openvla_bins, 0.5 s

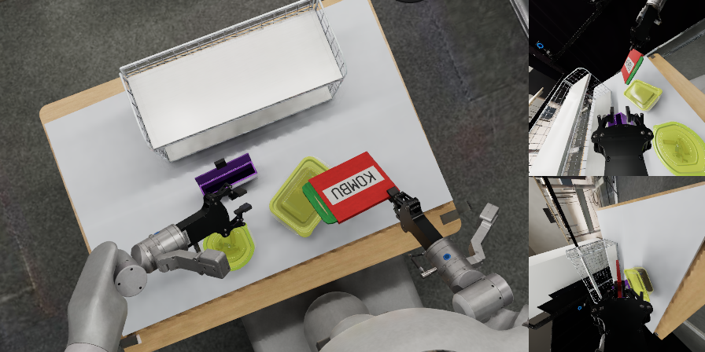R 250 38 1211, -46 -68 57, 11 60 79, 9. L -45 49 1193, 79 -47 39, 27 84 46, 28. Camera 1378, 0 -8 -100

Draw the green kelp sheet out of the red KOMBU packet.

97 103 113 109 122 104 5 149 128 115 163 131 138 94
